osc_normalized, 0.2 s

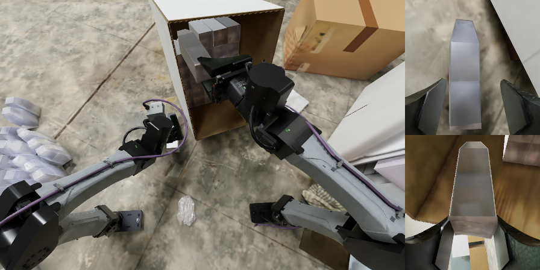R 369 -36 395, 91 39 -15, -15 -4 -99, 49. L 338 95 93, 80 -13 -59, 2 -97 24, 74. Camera 54 -6 728, 37 -4 -93, -5 -100 3

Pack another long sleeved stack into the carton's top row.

[0.004, 0.004, -0.004, -0.005, -0.002, 0.003, 0.84, 0.003, -0.002, 0.003, 0.001, 0.006, 0.001, -0.70]
